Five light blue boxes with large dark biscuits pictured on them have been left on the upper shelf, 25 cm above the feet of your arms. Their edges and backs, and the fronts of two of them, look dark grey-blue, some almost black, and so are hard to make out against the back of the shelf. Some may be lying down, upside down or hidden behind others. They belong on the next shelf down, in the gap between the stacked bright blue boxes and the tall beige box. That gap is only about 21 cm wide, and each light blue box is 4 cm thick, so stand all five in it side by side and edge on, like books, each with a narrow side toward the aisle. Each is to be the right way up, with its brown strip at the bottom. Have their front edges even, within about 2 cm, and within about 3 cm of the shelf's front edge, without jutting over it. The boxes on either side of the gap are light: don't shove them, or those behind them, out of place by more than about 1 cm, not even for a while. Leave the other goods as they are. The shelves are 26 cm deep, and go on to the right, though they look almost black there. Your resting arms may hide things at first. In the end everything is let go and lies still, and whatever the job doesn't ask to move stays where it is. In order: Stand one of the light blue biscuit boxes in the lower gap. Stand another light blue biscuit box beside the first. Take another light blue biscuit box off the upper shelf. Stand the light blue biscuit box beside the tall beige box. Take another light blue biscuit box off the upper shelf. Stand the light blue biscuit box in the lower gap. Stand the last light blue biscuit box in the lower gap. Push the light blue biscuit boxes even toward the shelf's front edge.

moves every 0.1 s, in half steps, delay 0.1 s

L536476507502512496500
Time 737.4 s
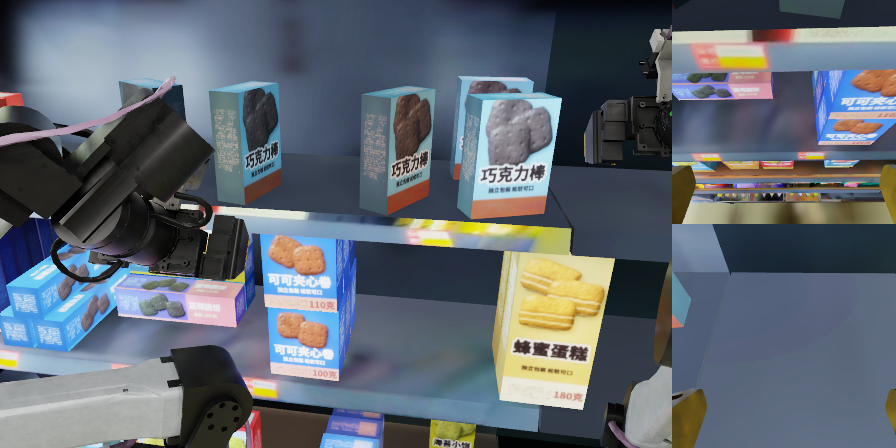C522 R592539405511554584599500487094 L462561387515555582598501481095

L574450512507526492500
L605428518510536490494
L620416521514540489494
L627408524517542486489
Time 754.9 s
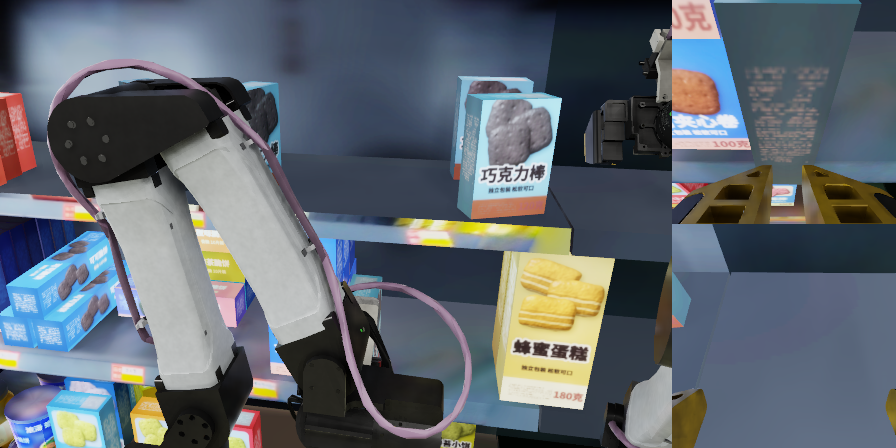C522 R592540405511554584599500487094 L508602390519537591598498481015

L498498501505502506500
L497496503505502506500
L496496501505502506500
L496496501505502506500
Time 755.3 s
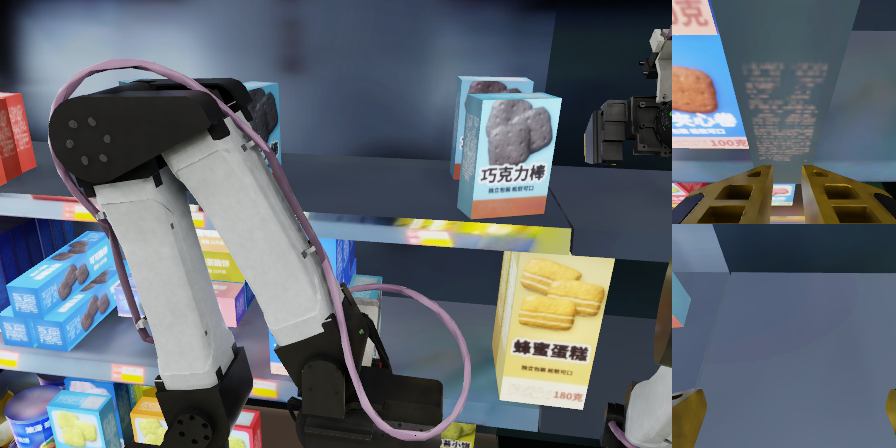C522 R592540405511554584599500487094 L509602390519537591598498480015

L496496501505502506500
L494496502505500506500
L495496504505500503500
L497496503
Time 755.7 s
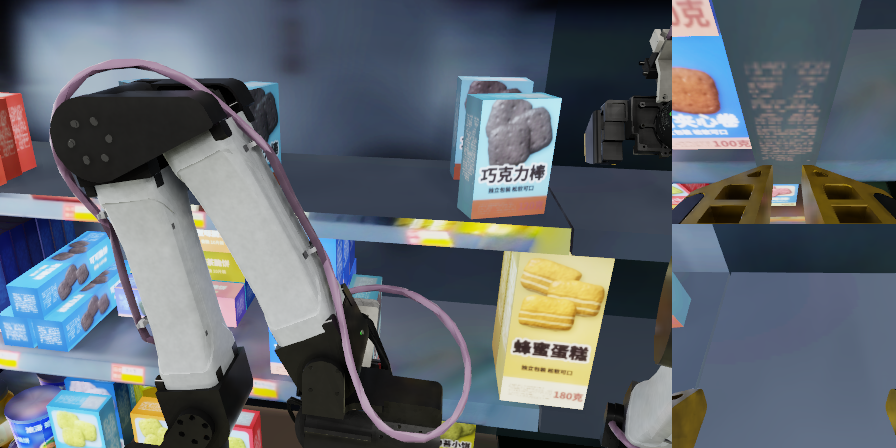C522 R592540405511554584599500487094 L508602390518537591598500480015

hold
hold
hold
hold
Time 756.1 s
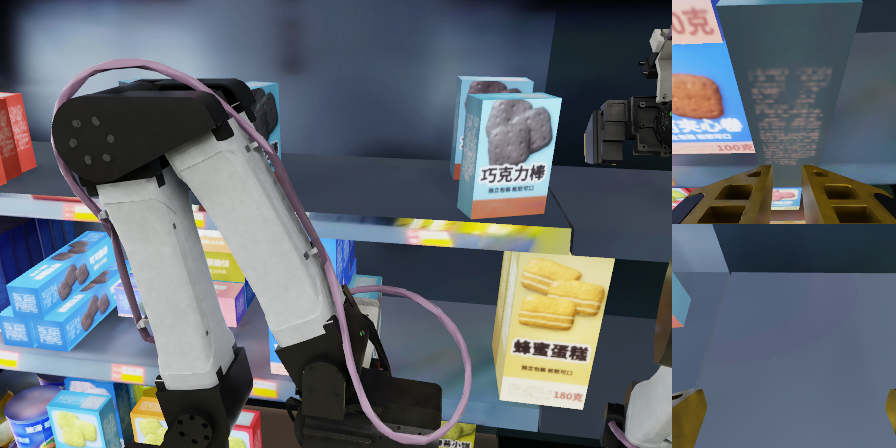C522 R592540405511554584599500487094 L508602391518535592598501480015

hold
L511496507499502498500
L523492512497504497500
L521492516498504494500
L518496513497502493500
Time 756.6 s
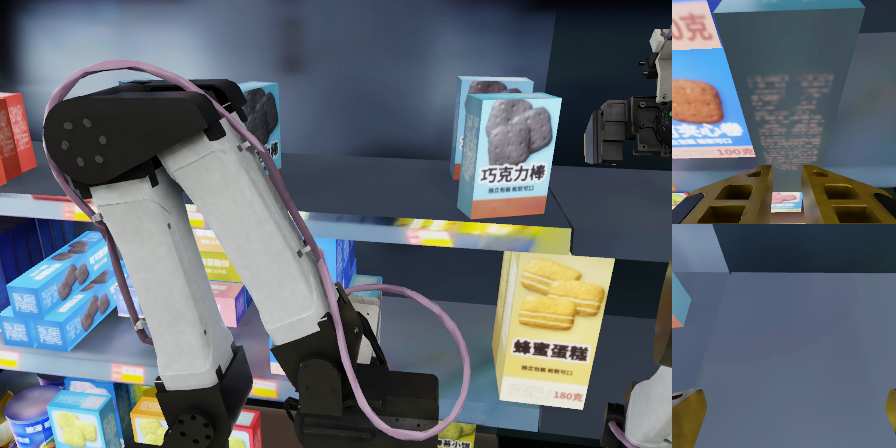C522 R592540405511554584599500487094 L508601392519535592598501480015

L524500514496506495500
L533500515493508495500
L537496524497510493500
L544492529497512490500
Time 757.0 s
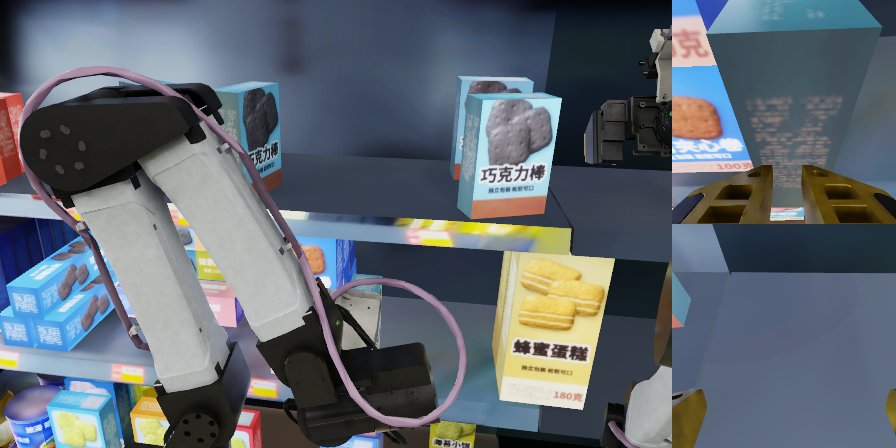C522 R592540405511554584599500487094 L508601395518534592598502480015

L539494533497510493500
L536494532495510491500
L533496525494510489500
L527500517495508491500
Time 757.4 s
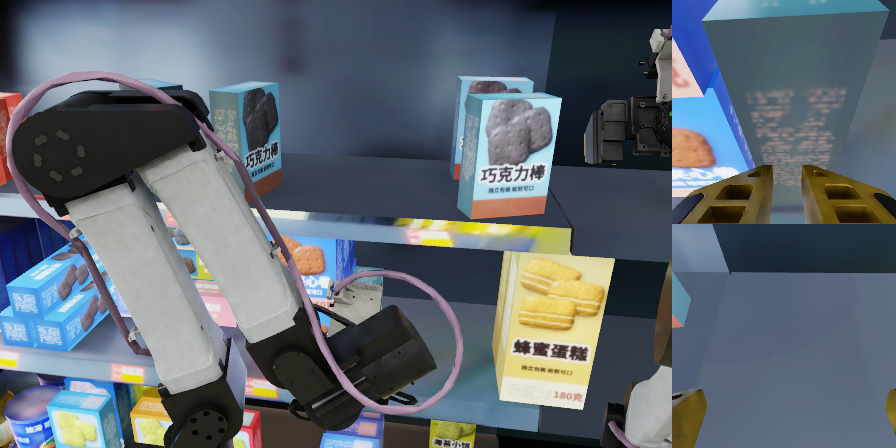C522 R592540405511554584599500487094 L509602401517535592598504481015

L526500513497508493500
L524498514497506493500
L514490502498502488500
L507482489499496486500
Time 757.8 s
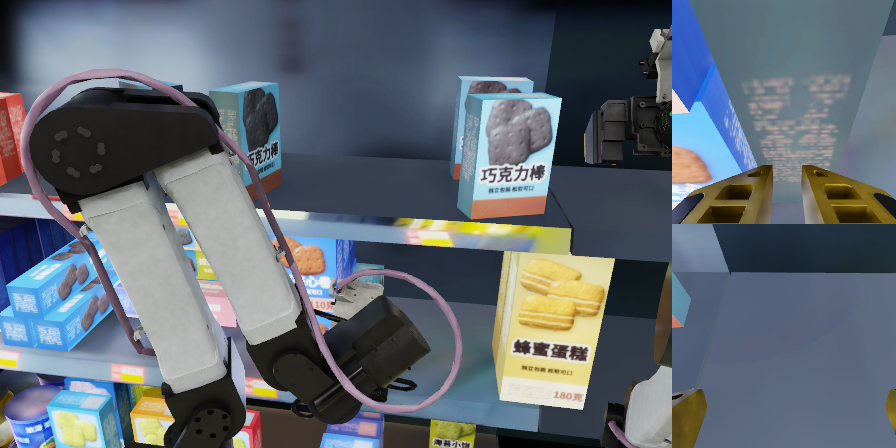C522 R592540405511554584599500487094 L509603403516536592598506481015

L509480480499498486500
L514478479500500487500
L528466477497514497500
L540456473492528506500
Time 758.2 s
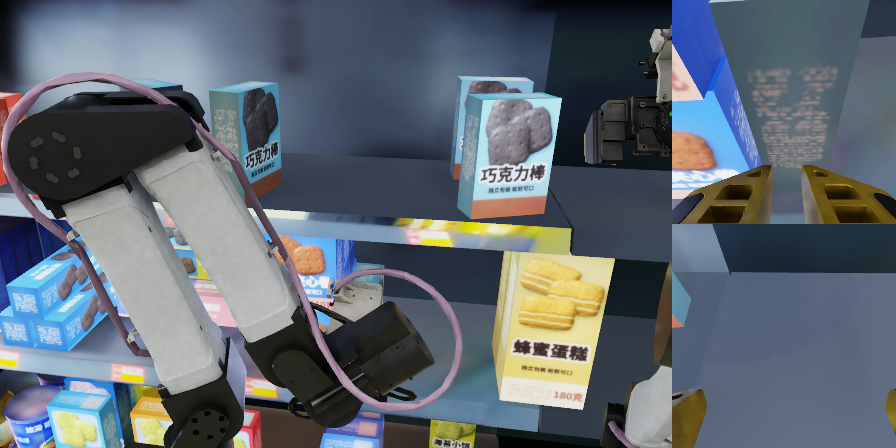C522 R592540405511554584599500487094 L509602400517536592598505480015

L546434468492538509500
L548426461491546515500
L546418455493552516511
L547410450491554515511
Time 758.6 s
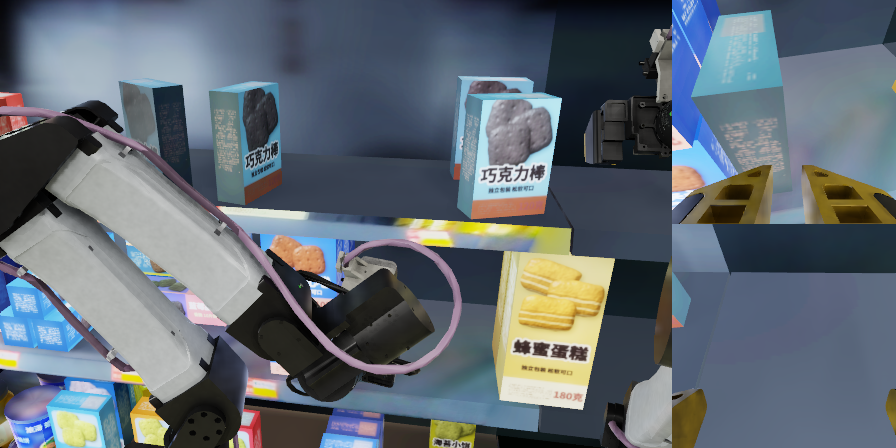C522 R592540405511554584599500487094 L514591396531537588593506465017

L547398447492556509518
L546390445490558503512
L541388446490560500517
L540388447490560498511
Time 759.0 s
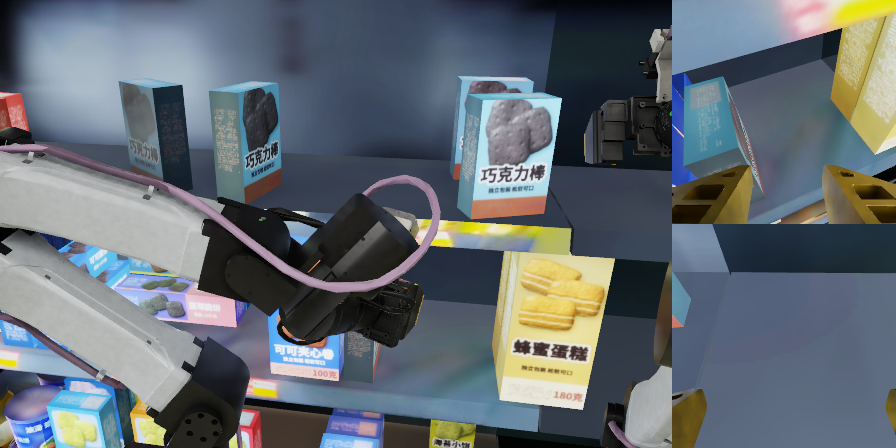C522 R592540405511554584599500487094 L520574390550539577583505444038

L543388448492564496517
L544388449493566495512
L550390460495568491519
L556392465497570487513
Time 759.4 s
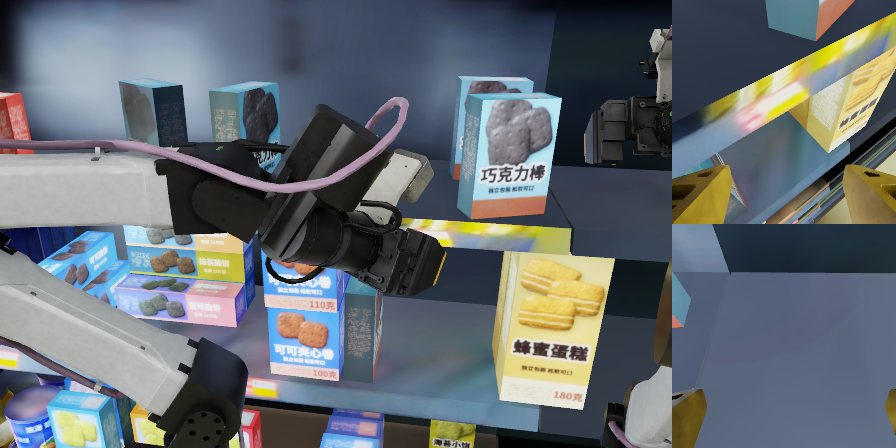C522 R592540405511554584599500487094 L524559385567542561567503426060

L561400477500570484513
L566404480503572482507
L565406491506572479500
L562398501508570475500
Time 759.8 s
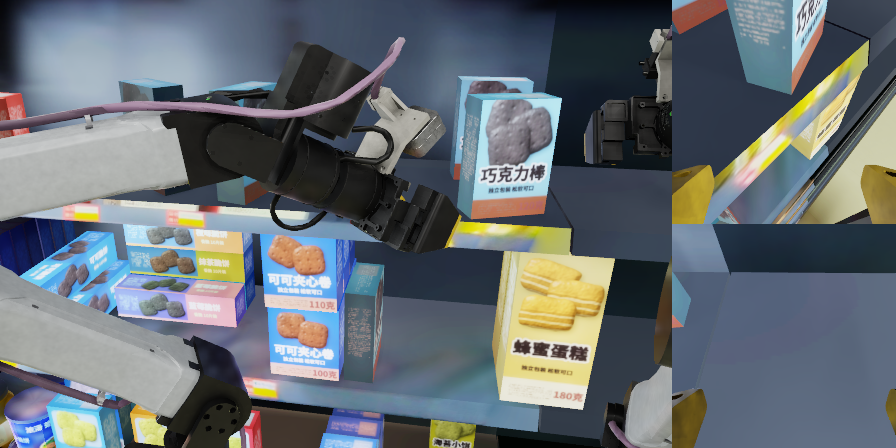C522 R592540405511554584599500487094 L528551388576546545551500414075

L556394506513568472500
L551396505516566469500
L543402499518560468500
L535412495517548471500
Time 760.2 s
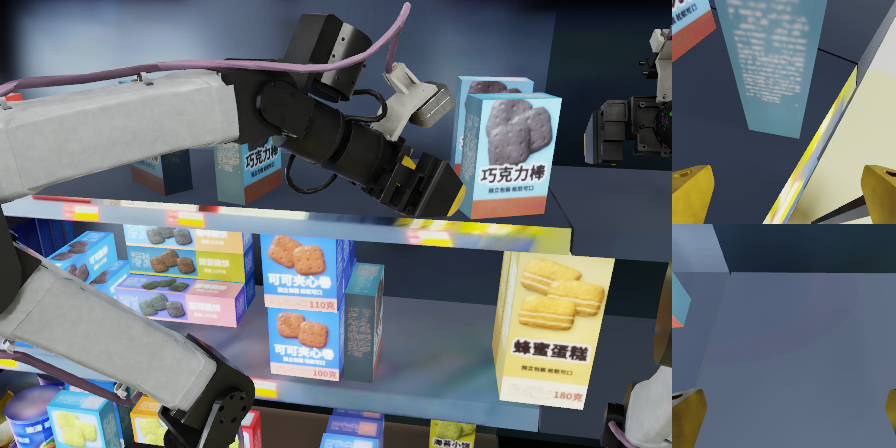C522 R592540405511554584599500487094 L533547395584547528534495406075

L526418494519536472500
L522420498520528474500
L518426503520520477500
L517430505518518478500
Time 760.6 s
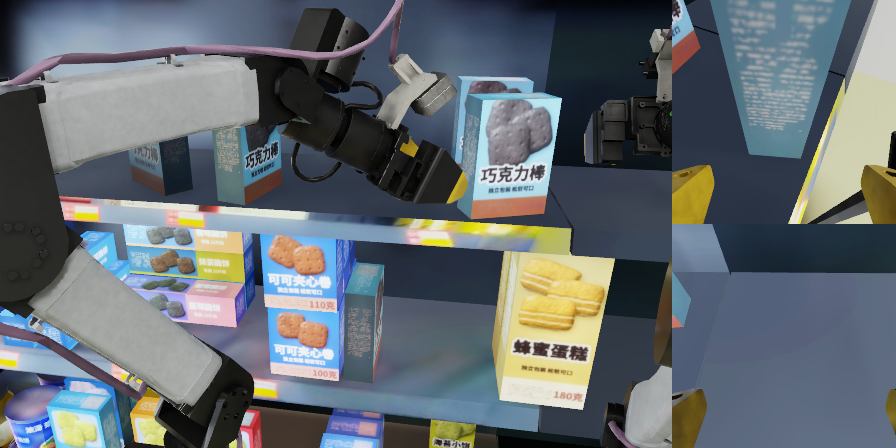C522 R592540405511554584599500487094 L535544397588545518524493403075

L515430506518516478500
L513430510516514479500
L513432510516512479500
L514436504518514481500
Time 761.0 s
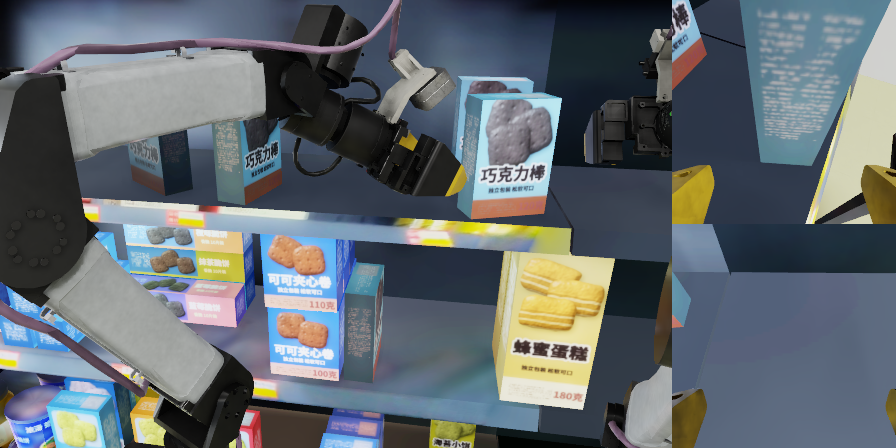C522 R592540405511554584599500487094 L535543400588544518523493403075

L513438497518514481500
L512438493518514481500
L512438493518512481500
L512438493518512481500
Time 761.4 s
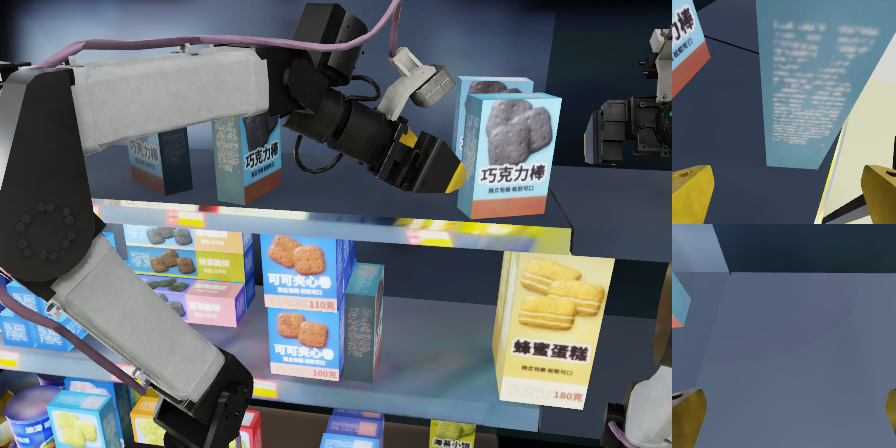C522 R592540405511554584599500487094 L535543401588544517523493403075

L512438493518512481500
L511444494516512482500
L508458494512508486500
L503476495508506491500
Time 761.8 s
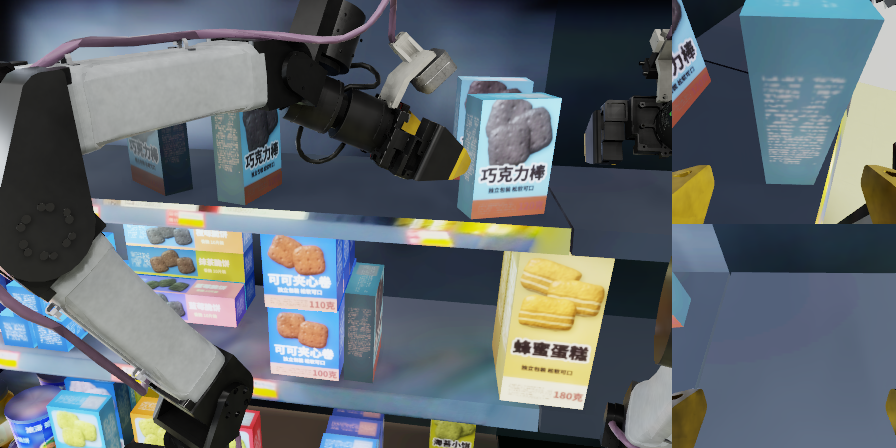C522 R592540405511554584599500487094 L537537400591537516518497402076

L502488496503502495500
L502496499
hold
L498506501
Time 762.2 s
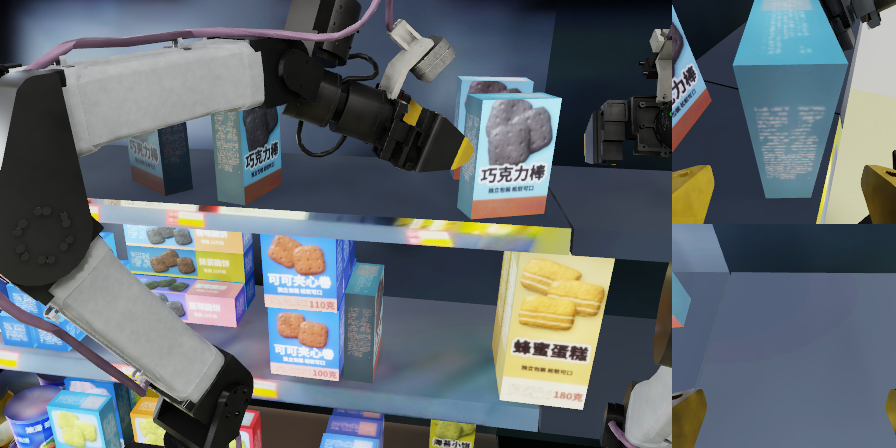C522 R592540405511554584599500487094 L537535400593534515517499401076

L498506501
L498506501
L498506501
L498506501
L498506501
L498506501
L498506501
L498506501
L498506501
L498506501
L498506501
L498506501
L520512512500494500500
L543516525503490497500
L553524521503492497500
L555524514502496499500
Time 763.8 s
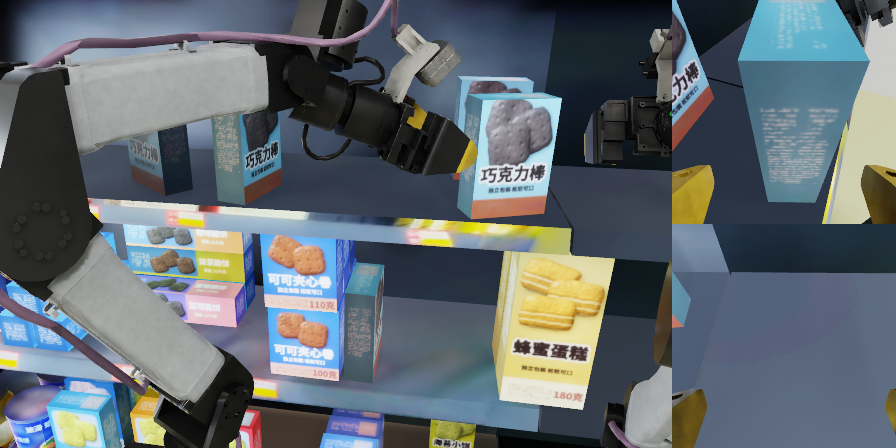C522 R592540405511554584599500487094 L540537401592535517519498402076

L540516509502498499500
L534510504502502499500
L522504502503502497460
L515504503503502497460
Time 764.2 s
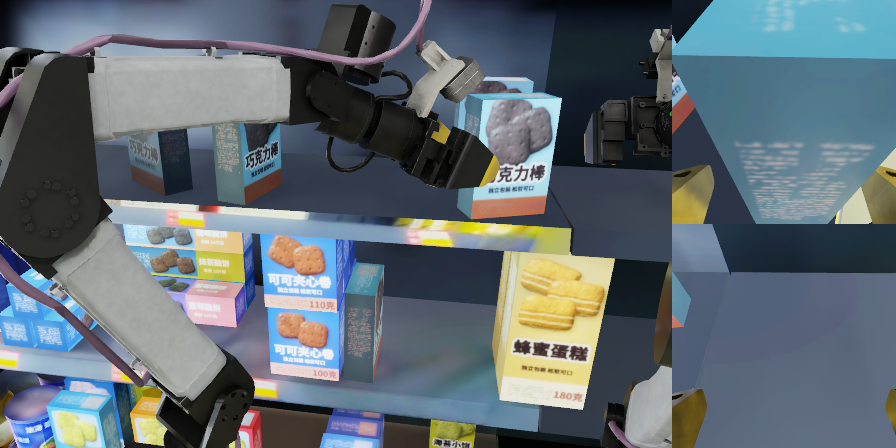C522 R592540405511554584599500487094 L545541402591537517519497402058

L511500501503502497468
L510500502503502497487
L508498501503502497491
L510498500503502497492
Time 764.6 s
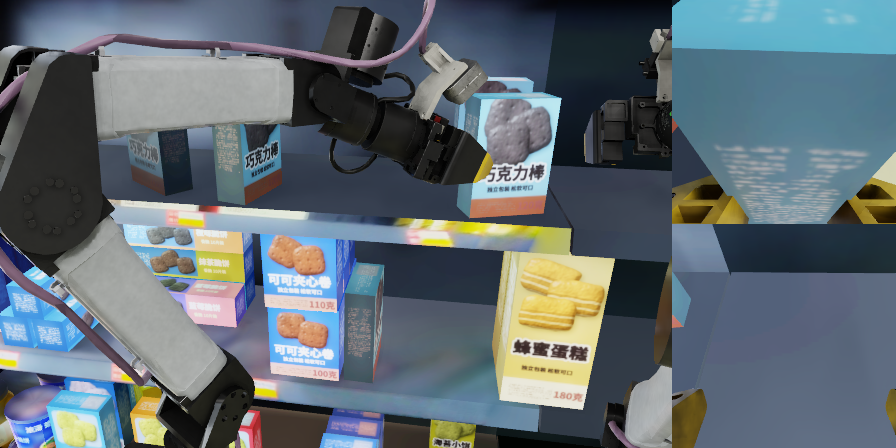C522 R592540405511554584599500487094 L546541402591537517520498402034

L508498501503502497492
L504486499500500500490
L500470500
L486470486497484503490
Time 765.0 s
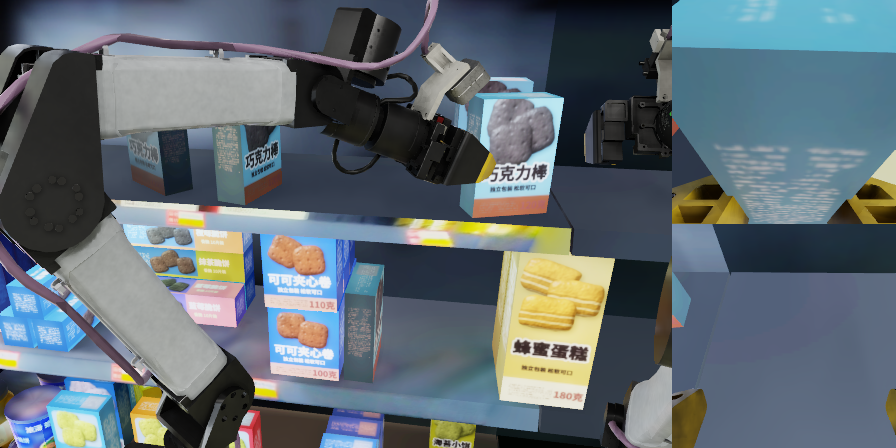C522 R592540405511554584599500487094 L547541402592536517519498402034

L473468470496468501490
L467464447493458501490
L461462439493450501490
L458474441490448500490
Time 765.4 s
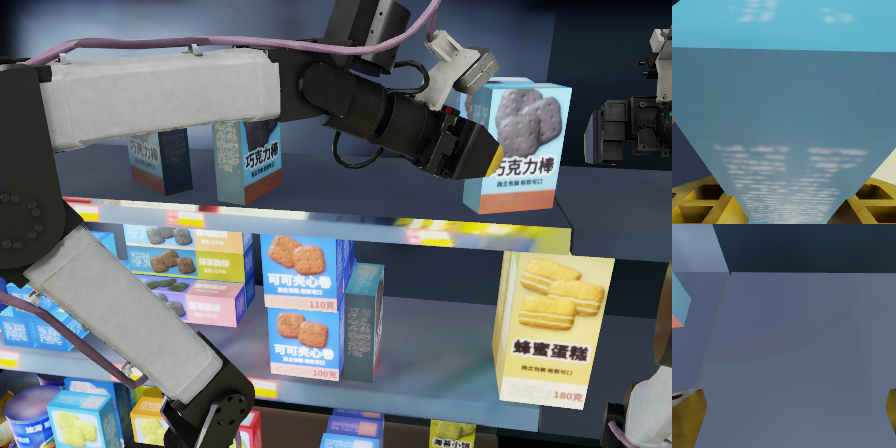C522 R592540405511554584599500487094 L546536394590537525528497404034

L454484450490444500490
L458486483494452499490
L454490491495450497490
L452494492495446494490
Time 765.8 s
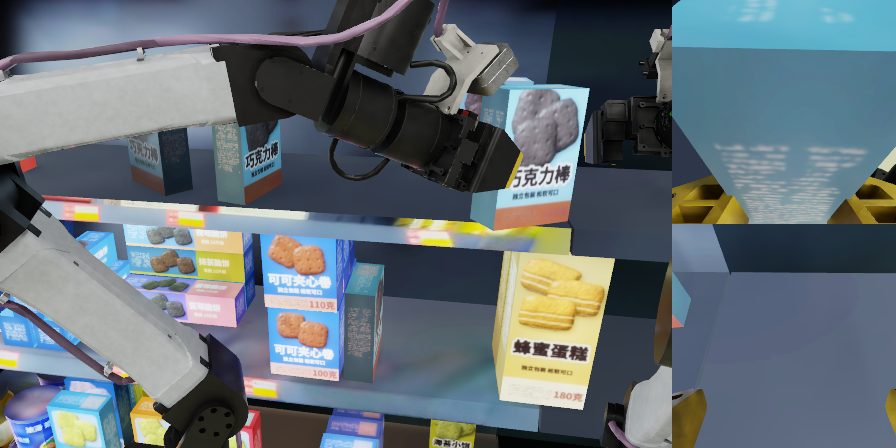C522 R592540405511554584599500487094 L544535381585539535541494409034

L454518475495444491490
L455542480495442491490
L456548510495442494490
L461556521497444497490
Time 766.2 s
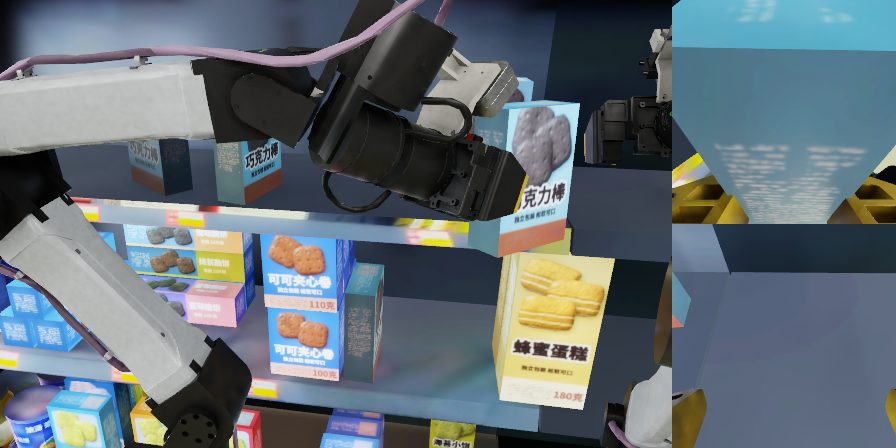C522 R592540405511554584599500487094 L541540371579539547554491416034

L467558519499450496490
L469572507500454497490
L472558507502464499490
L472556510503466497490
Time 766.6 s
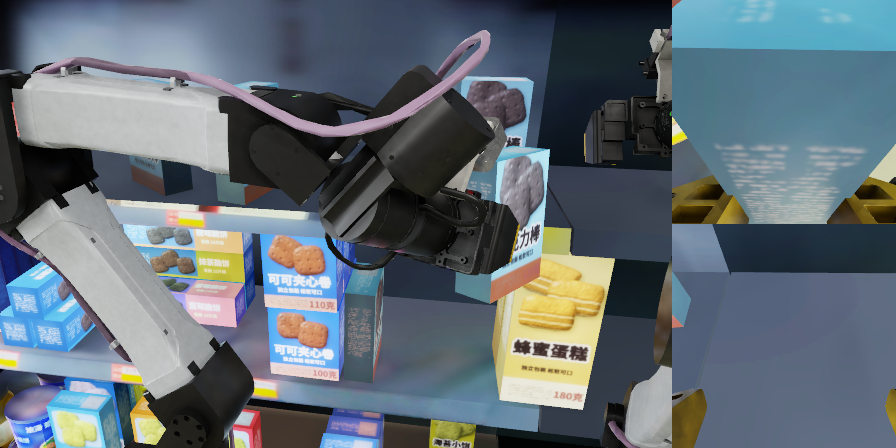C522 R592540405511554584599500487094 L539551370569540560569489428034

L470558511503466495490
L471572508506466498490
L473554509506472501490
L471552515506470498490
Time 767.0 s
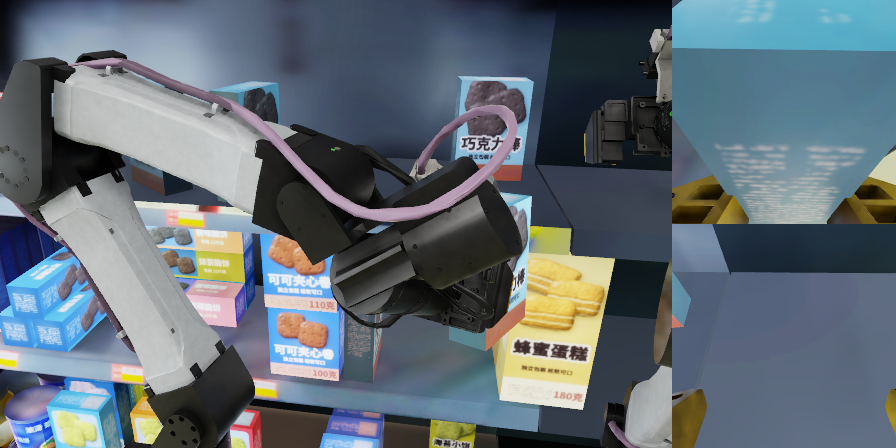C522 R592540405511554584599500487094 L537563368561542567577489437034

L468552521506468495490
L465568520512466498490
L460574527513466503490
L459570535515464503490
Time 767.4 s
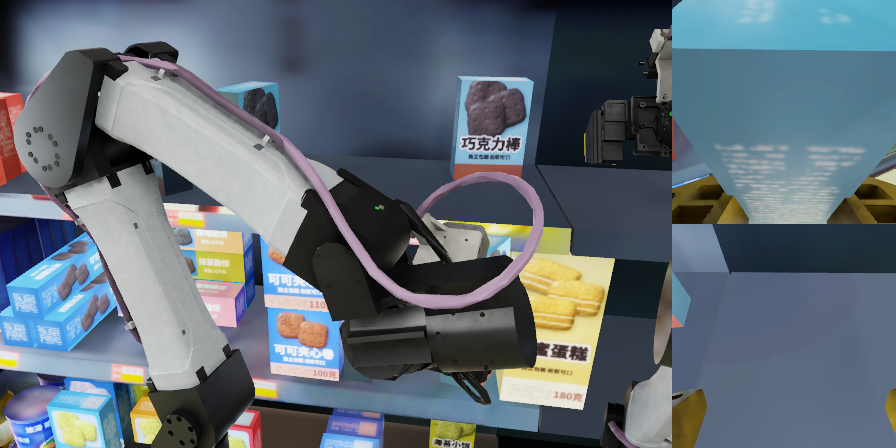C522 R592540405511554584599500487094 L535575368552543574584488448034

L459558541517464502490
L460546545520466502490
L461532550519468505490
L463520553519472505490
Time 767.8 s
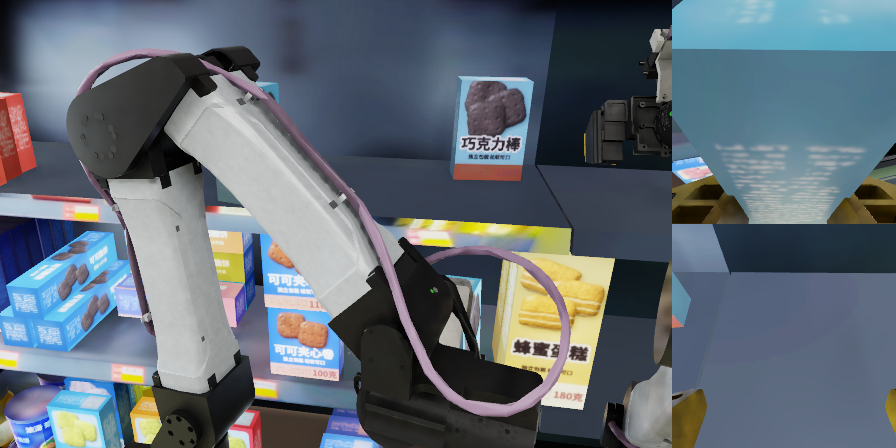C522 R592540405511554584599500487094 L531589371539543582592490462034

L466510548521476506490
L469500538520484509490
L472496533520488512490
L472492533521490514490
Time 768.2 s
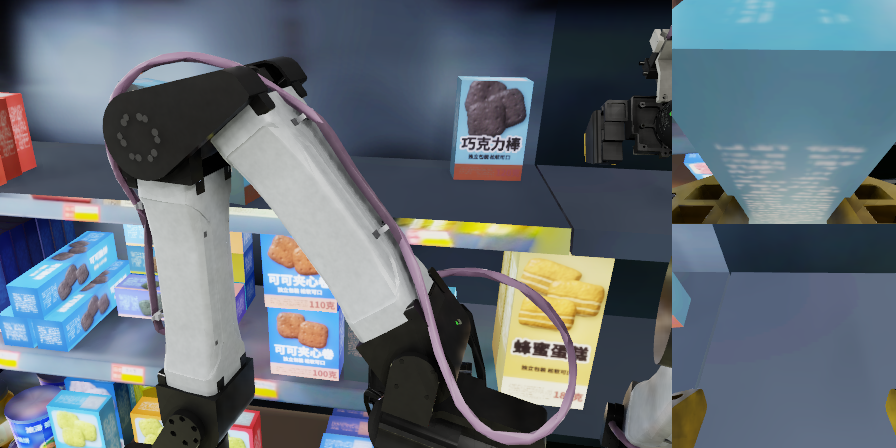C522 R592540405511554584599500487094 L529594375529542586596489473034

L472492533521492516490
L472492533522492518490
L473490530521494519490
L473492530521494519490
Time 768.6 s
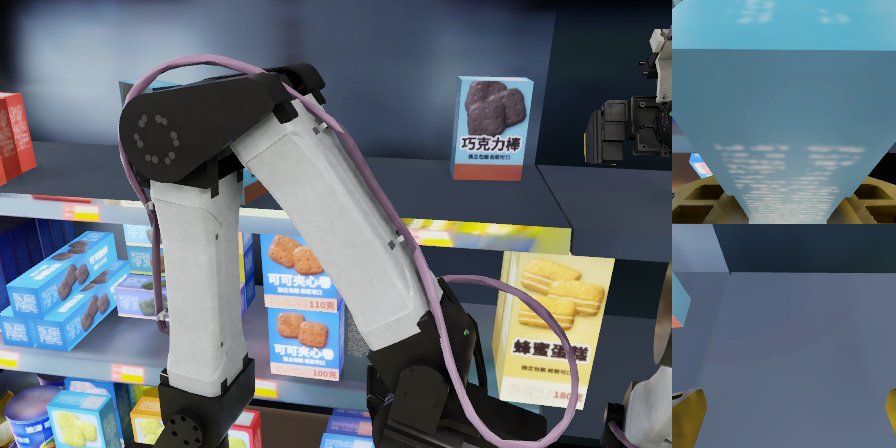C522 R592540405511554584599500487094 L527596377524541588597490478034

L474490529521494519490
L474486526519496518490
L478482523518498516490
L479476519518500516490
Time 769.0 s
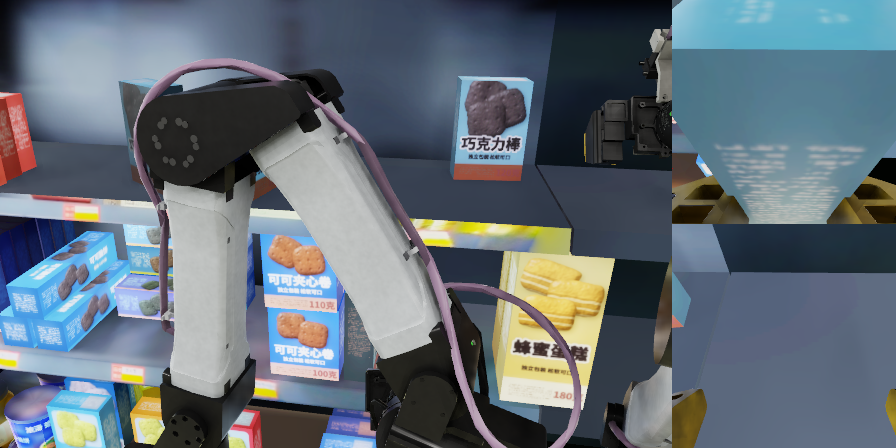C522 R592540405511554584599500487094 L527598379521540589598491480034

L479476519518500516490
L481476518518500516490
L481476518518502516490
L481480515517502517490
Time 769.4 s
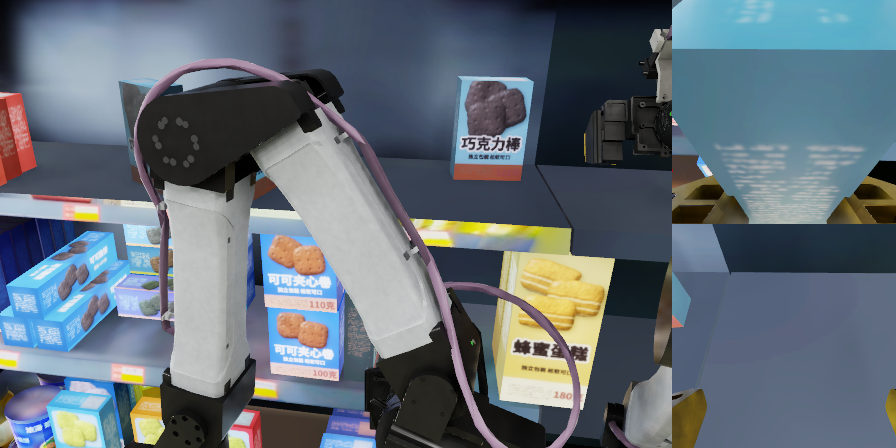C522 R592540405511554584599500487094 L526597379521539590598492481034

L484484513513502516490
L486490508508500514490
L489494506506500511490
L491498502502500506490
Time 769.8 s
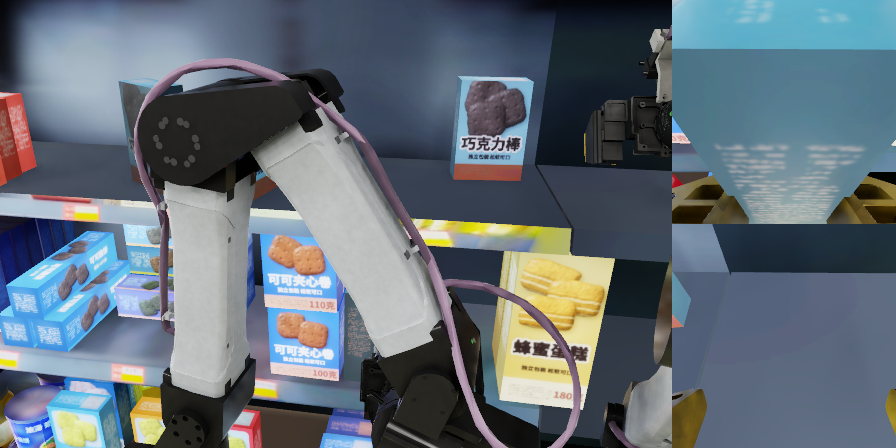C522 R592540405511554584599500487094 L525595381520535592598497480034

hold
hold
hold
hold
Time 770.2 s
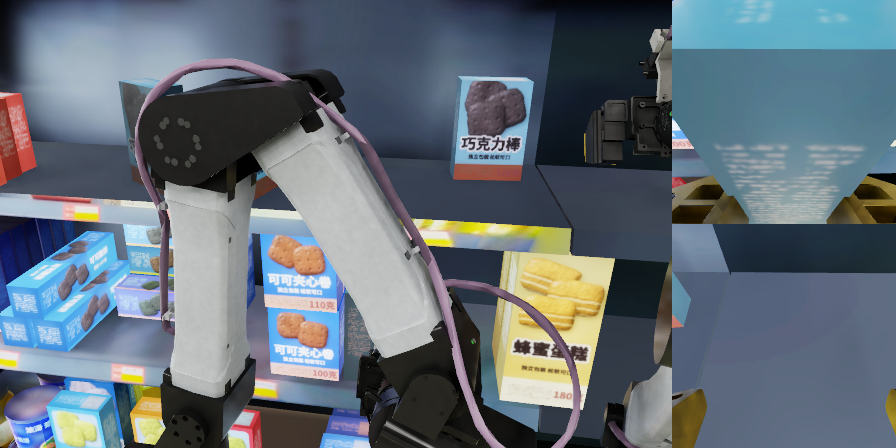C522 R592540405511554584599500487094 L524595381519534592598500480034

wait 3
L513502507496504495490
L525502516497506493490
L528504531497506493490
L531504539499506493490
L526506546501506494490
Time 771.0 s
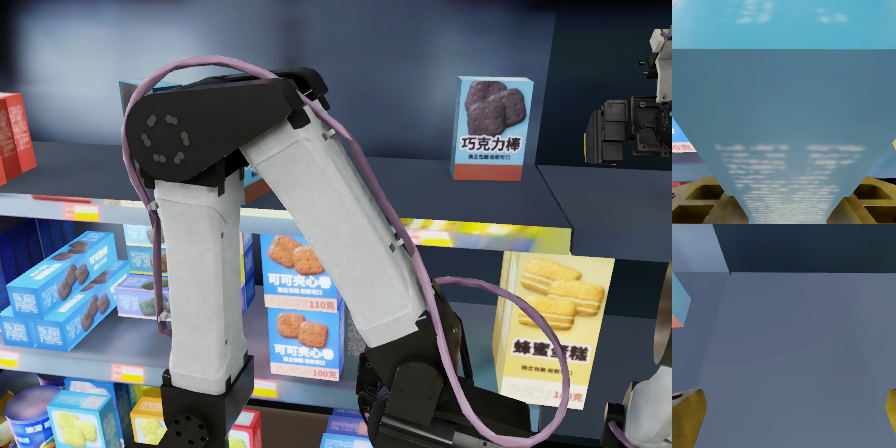C522 R592540405511554584599500487094 L524597385519536592598500480034

L526504548501506494490
L528496531501506492490
L535490528500508487490
L540490524497510484490
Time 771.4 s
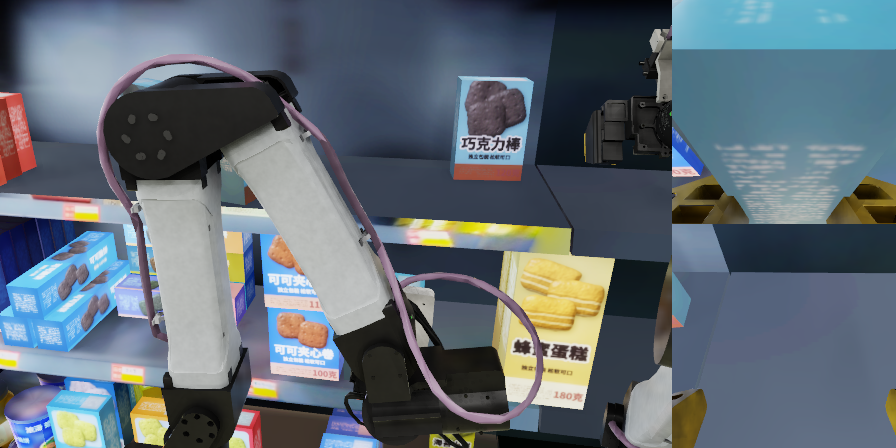C522 R592540405511554584599500487094 L523599392518535592598503480034

L532490523496508483490
L527492517496506485490
L525492508497504487490
L518494509497502490490
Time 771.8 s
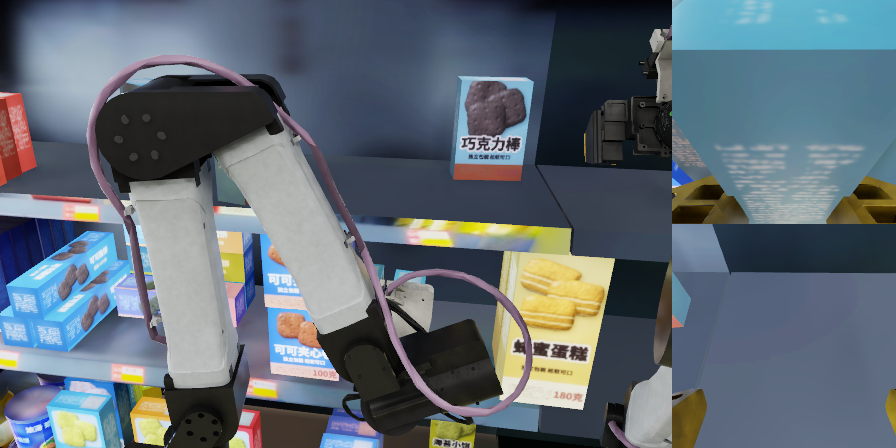C522 R592540405511554584599500487094 L523600396519535592598503479034

L510498510497500490490
L505500509497498493490
L505502509497498493490
L508500507498500491490
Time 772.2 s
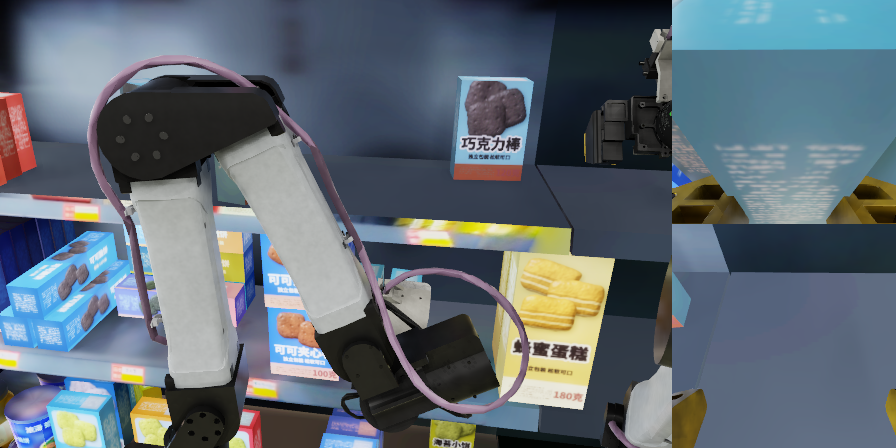C522 R592540405511554584599500487094 L522600398517535592598504481034

L509500505498500491490
L513500503498502491490
L517496502497502490490
L517496502497502490490
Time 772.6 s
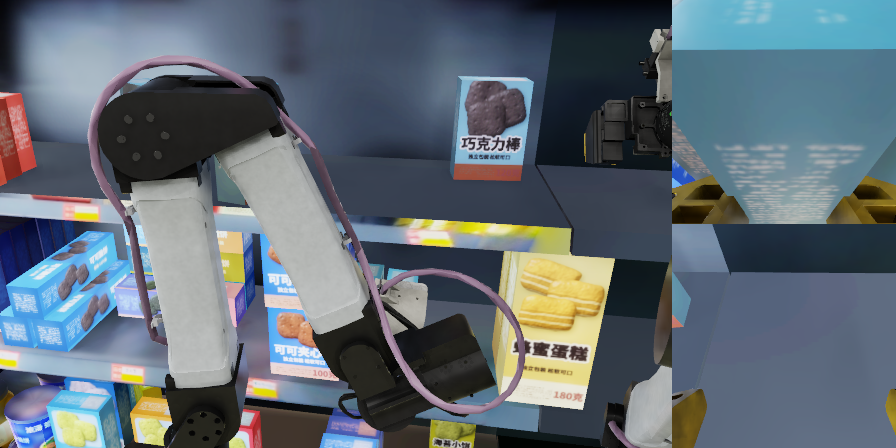C522 R592540405511554584599500487094 L521601398516535592598504481034

L516496500497502490490
L516496500497502490490
L516496500497502490490
L513498500497502493490
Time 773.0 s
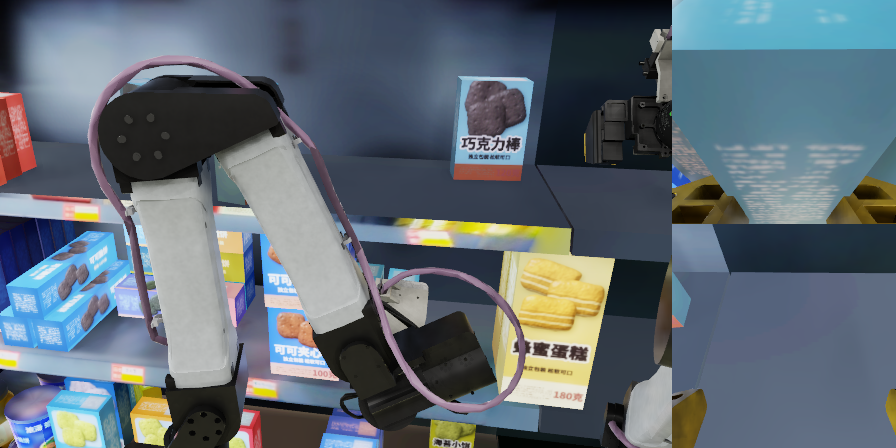C522 R592540405511554584599500487094 L522601398517535592598502481034

L507498499
L504498499
hold
hold
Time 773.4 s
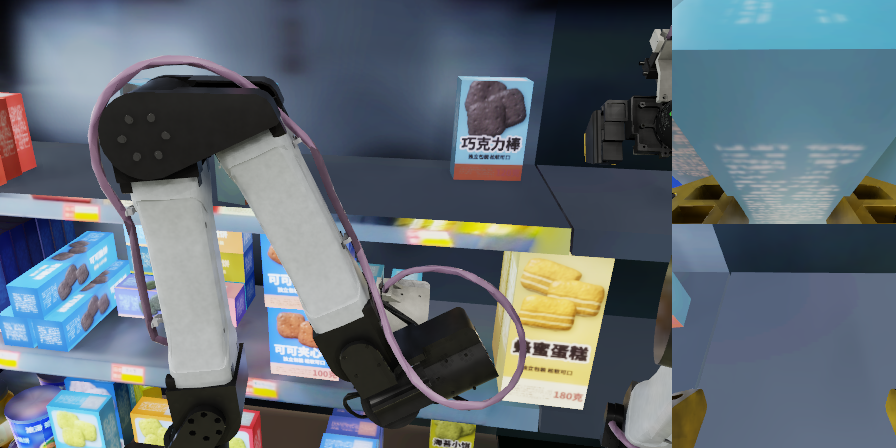C522 R592540405511554584599500487094 L523601398518536591598500480034

hold
L494496502
L490498503502500499490
L483500504
L478502505
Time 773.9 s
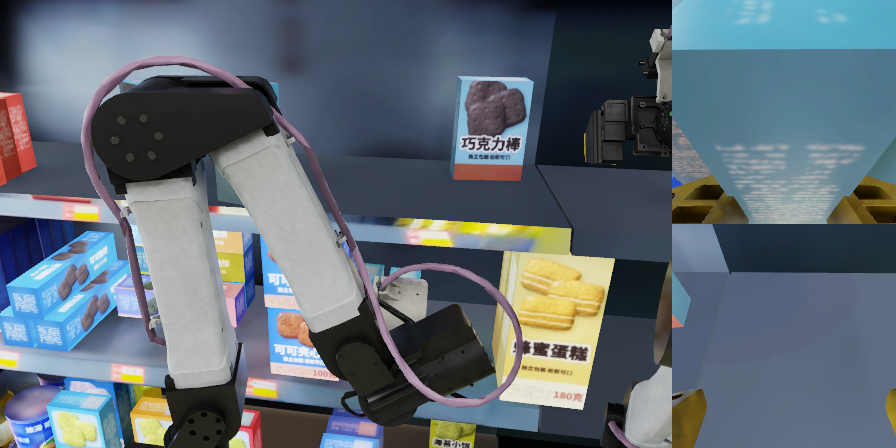C522 R592540405511554584599500487094 L522600399519536592598499480034

L478502505
L479502506
L485508504
L490514503502500499490
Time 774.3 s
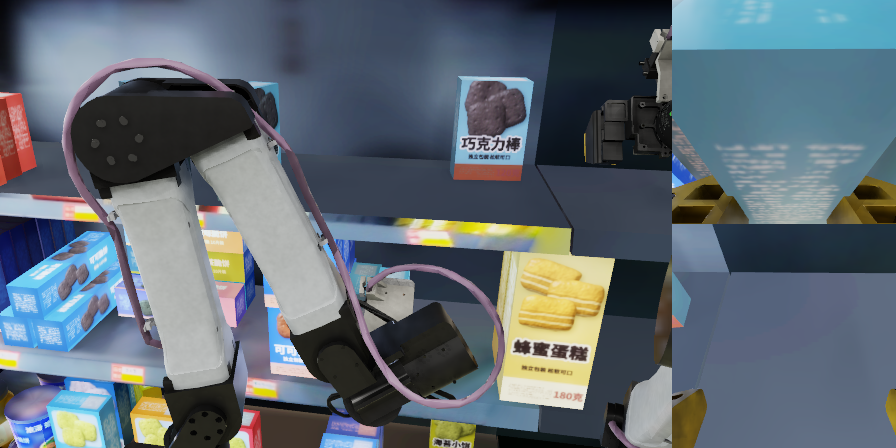C522 R592540405511554584599500487094 L518601400519535592598499480034

L493522501500500503490
L490528500501500507490
L491524502499500508529
L493516501499500506529
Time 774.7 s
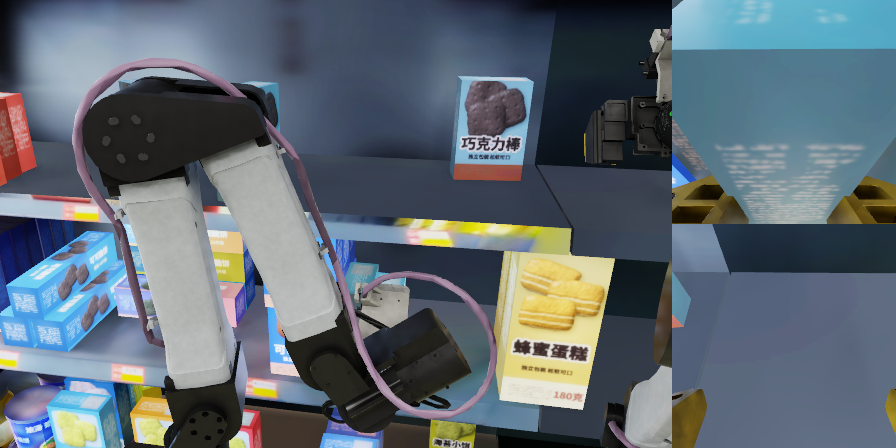C522 R592540405511554584599500487094 L518603400519535592598499480038

L493512501499500506520
L494510499
L494510499
L494510499
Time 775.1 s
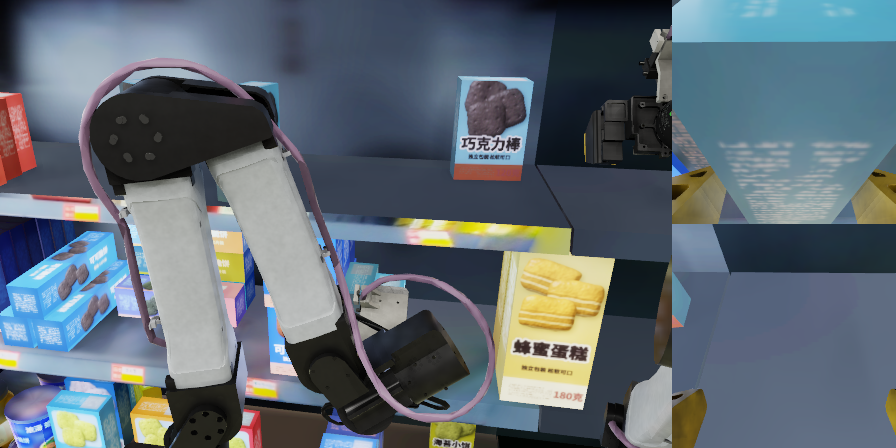C522 R592540405511554584599500487094 L518603400519535592598499480062

L494510499
L490502488503496503500
L485496478504494502500
L482492468506494501500
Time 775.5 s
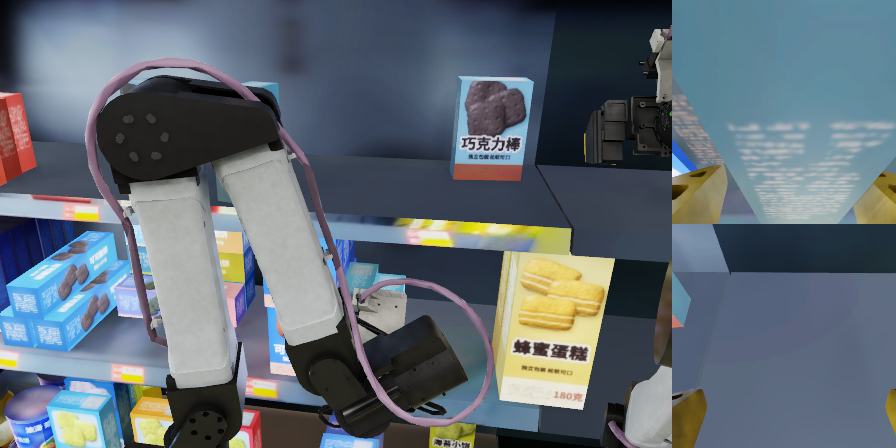C522 R592540405511554584599500487094 L516605399517536592598502481062

L482488465504494499500
L480490478504492499500
L487488484506494498500
L496488488506496498500
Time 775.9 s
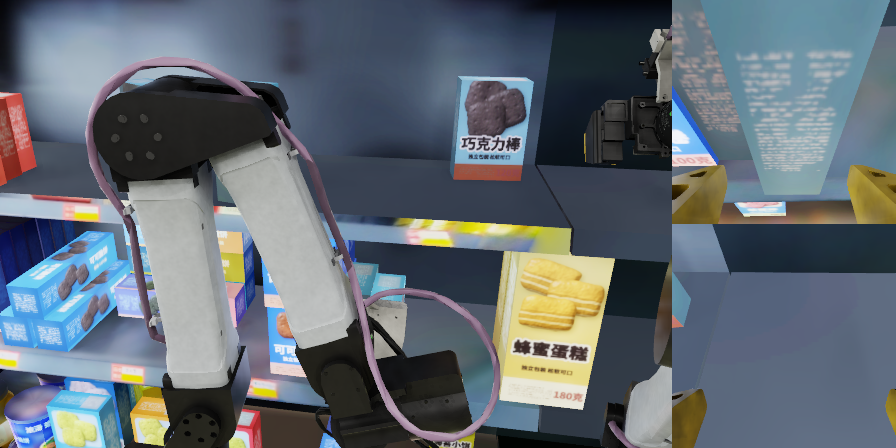C522 R592540405511554584599500487094 L515605394517537591598501481062

L506484485507498497500
L510482487507500497500
L504490492506500498460
L496496498504500499460
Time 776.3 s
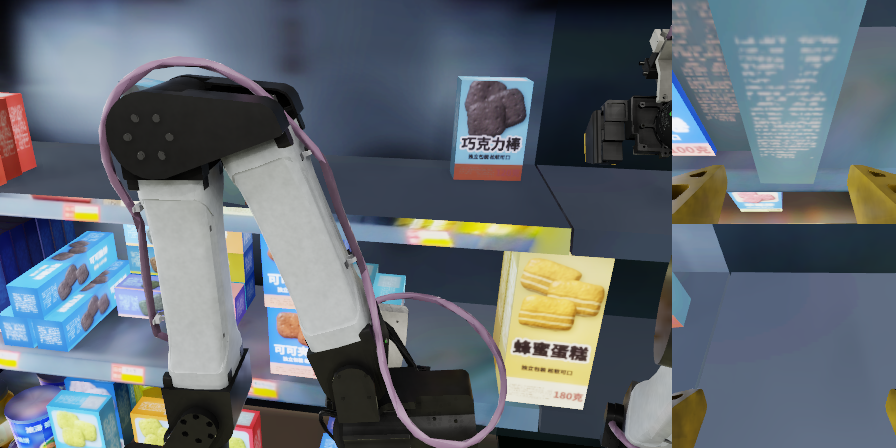C522 R592540405511554584599500487094 L516605392518536591598499481044

L494502502503502500470
L494504502504502502491
L496502501504502502495
hold
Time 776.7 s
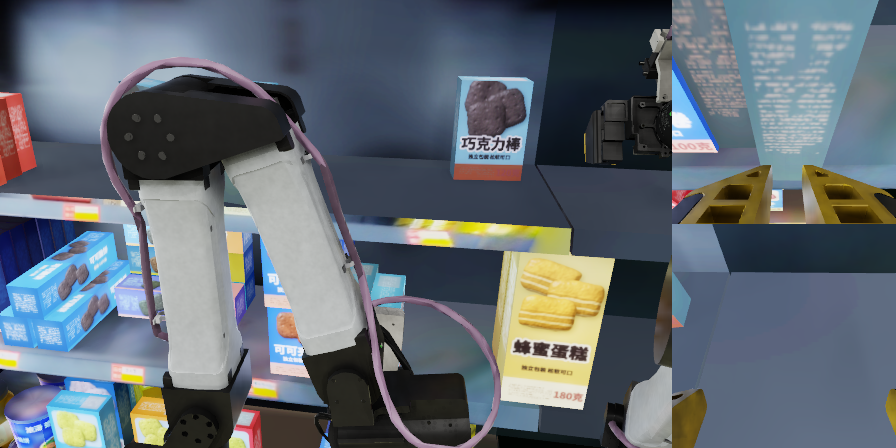C522 R592540405511554584599500487094 L516606392518536591598499481015

L500496500
L497496500
L497496500
L497496500
